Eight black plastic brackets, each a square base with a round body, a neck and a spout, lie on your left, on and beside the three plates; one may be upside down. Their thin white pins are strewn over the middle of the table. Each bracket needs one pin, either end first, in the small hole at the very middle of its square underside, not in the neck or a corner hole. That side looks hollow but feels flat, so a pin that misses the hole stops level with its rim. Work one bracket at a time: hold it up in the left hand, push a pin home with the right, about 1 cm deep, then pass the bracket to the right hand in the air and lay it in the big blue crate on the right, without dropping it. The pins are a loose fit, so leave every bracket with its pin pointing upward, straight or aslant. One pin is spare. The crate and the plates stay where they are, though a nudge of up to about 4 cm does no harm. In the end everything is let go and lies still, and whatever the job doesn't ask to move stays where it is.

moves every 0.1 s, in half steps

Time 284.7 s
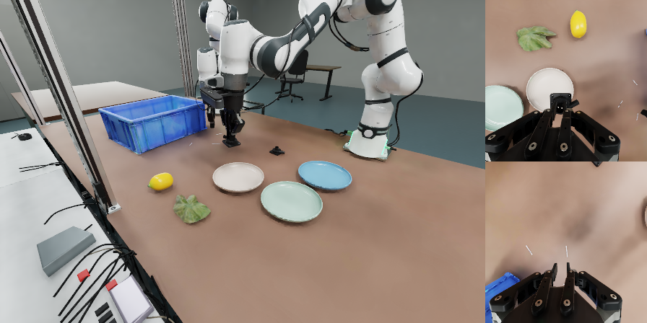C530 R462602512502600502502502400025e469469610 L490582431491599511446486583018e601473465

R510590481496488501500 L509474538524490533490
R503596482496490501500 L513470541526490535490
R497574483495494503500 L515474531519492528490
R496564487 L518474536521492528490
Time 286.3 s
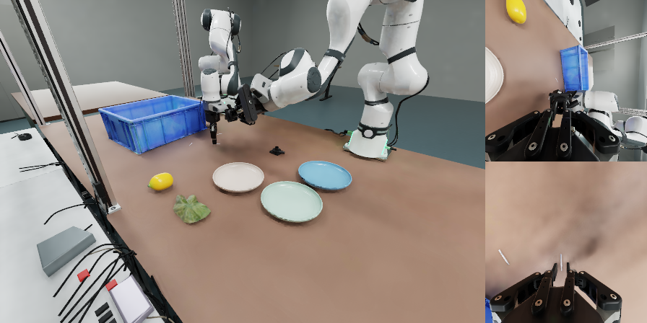C530 R463622510500600500507500400025e473479599 L491566461433541561475409534018e618463462

R499502504 L525484551538494527490
R499502504 L522494535525494519490
R499502504 L519502530524494515490
R499500504 L513506527522496514490
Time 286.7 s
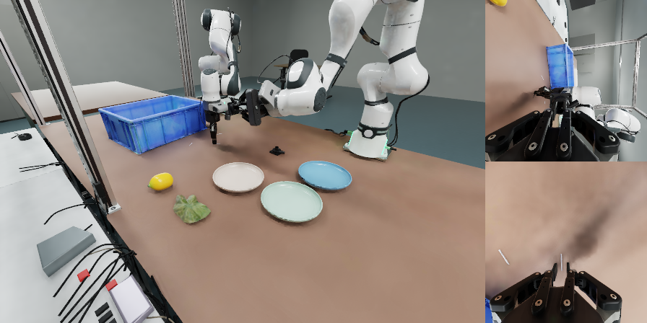C530 R463622510500600500507500400025e473479599 L493563467428524565486403521018e619463461

L511508528522496514490
L509516520517496509490
L507518516515496507490
L507518516513498505490
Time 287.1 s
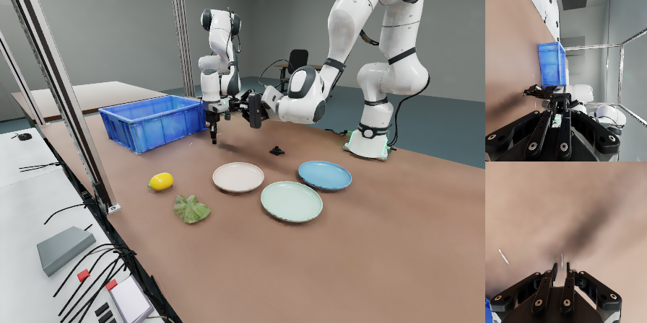C530 R463623510500600500507500400025e473479599 L494561471426511566494401511018e617464459

L507516516515498505490
L509516518515498505490
L508520512512496502490
L508520512510496502490
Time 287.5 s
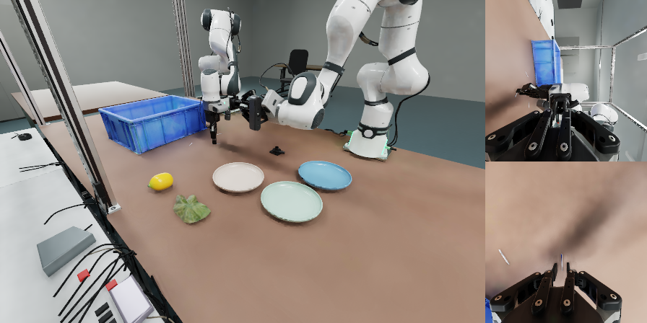C530 R463623510500600500507500400025e473479599 L494560473426502567500400503018e615466458

L508520512508496501490
L508518510506498501490
L509520506
L507522503
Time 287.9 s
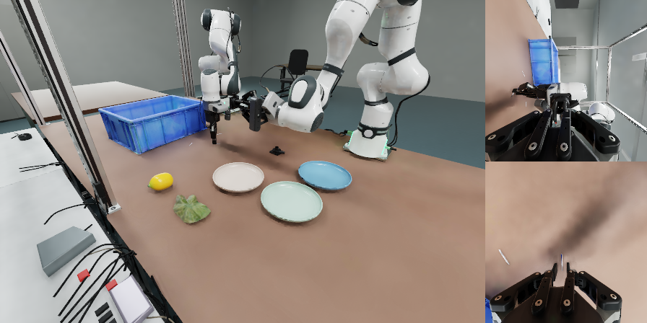C530 R463623510500600500507500400025e473479599 L495560474426499567502400501018e614466457

L506522501503498494490
L506522503503498494490
L506520503
L504516501
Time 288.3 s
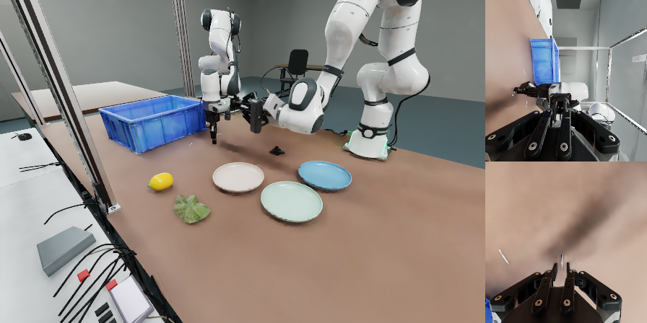C530 R463623510500600500507500400025e473479599 L495561474426499567501400500018e614467456

L502510500
hold
hold
hold
hold
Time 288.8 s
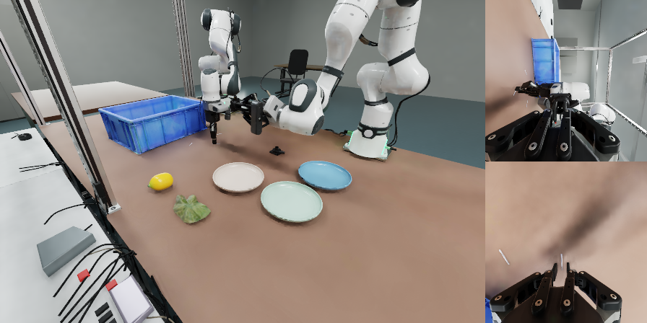C530 R463622510500600500507500400025e473479599 L496563474425499567500400499018e613467456

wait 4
R498504500502502500500 L498496500
R496510499 L498496500
R496512499 L498496500
R496514497
R496514497
R497514495
R497514495
R497516495
R497516495
